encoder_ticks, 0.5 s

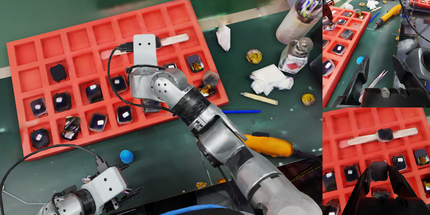R joints -63 1 17 43 69 42 -63, 402 -29 57, 53 -12 -84, -21 -98 0, 34. L joints -24 92 -66 -40 -43 -1 -12, 156 66 79, 22 -78 -58, -96 -28 1, 49. Camera 102 14 716, 29 -8 -96, -26 -97 0
1326,2057,2241,2538,2833,2530,1335,34,1777,3090,1299,1589,1563,2038,1916,49

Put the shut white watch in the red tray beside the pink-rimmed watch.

1336,2067,2273,2548,2796,2492,1366,23,1777,3090,1299,1589,1563,2038,1916,50
